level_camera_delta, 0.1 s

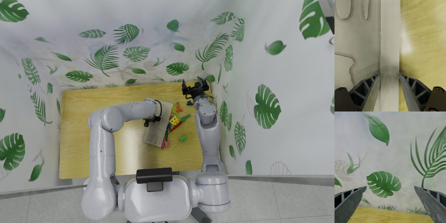R 120 876 501, -21 28 94, 98 3 21, 78. L -130 1175 354, -3 100 0, -97 -3 26, 30. Camera 1191, -1 94 33, 100 1 0

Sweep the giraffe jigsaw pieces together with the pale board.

L516498500500503499470
